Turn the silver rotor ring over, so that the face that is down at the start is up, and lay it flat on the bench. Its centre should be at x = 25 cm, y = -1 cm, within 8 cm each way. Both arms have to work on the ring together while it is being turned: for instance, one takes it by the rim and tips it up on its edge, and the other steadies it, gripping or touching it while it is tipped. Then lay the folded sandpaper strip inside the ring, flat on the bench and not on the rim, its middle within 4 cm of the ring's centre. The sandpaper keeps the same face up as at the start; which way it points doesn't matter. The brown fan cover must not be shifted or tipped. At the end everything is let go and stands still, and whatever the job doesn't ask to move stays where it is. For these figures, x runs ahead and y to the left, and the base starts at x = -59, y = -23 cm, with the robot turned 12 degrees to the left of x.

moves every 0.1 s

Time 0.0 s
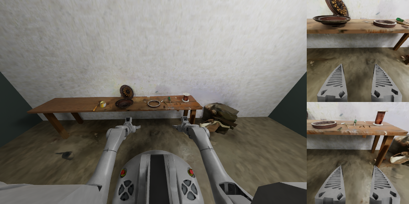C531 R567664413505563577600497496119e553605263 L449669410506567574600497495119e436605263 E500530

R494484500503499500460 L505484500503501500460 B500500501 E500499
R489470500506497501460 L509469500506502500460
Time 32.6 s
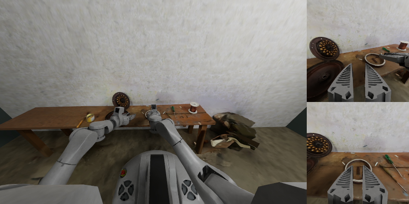C530 R498620418497543590600500503037e543599268 L451619401528543586595501468049e405590245 E500530

R502500499
hold
hold
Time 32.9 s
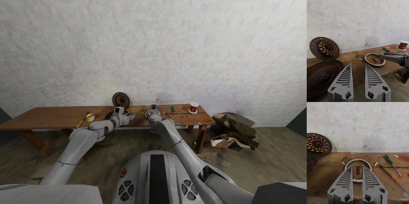C530 R499620418497543590600500503037e543599268 L451619401528543586595501468049e405590245 E500530

hold
hold
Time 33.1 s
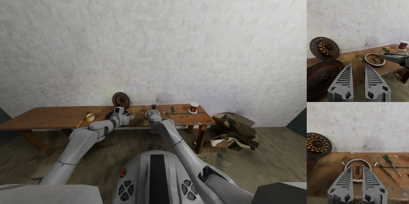C530 R499620417498543590600500503037e543599268 L451619401528543586595501468049e405590245 E500530

hold
hold
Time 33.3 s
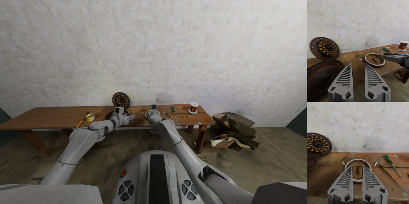C530 R499620417498543590600500503037e543599268 L451619401528543586595501468049e405590245 E500530

hold
hold
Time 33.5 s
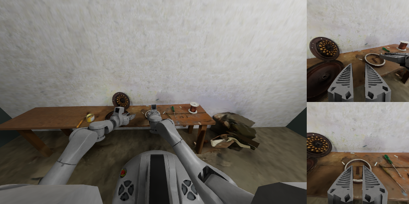C530 R499620417498543590600500503037e543599268 L451619401528543586595501468049e405590245 E500530

hold
hold
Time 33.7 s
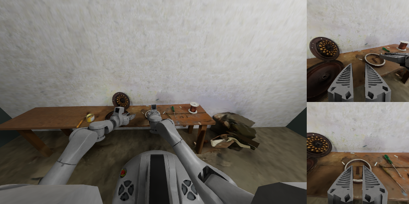C530 R499620417498543590600500503037e543599268 L451619401528543586595501468049e405590245 E500530

hold
hold
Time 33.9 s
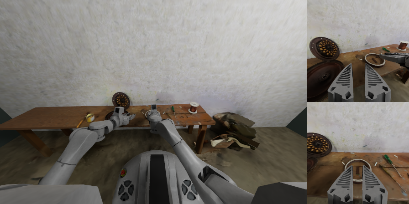C530 R499620417498543590600500503037e543599268 L451619401528543586595501468049e405590245 E500530

done
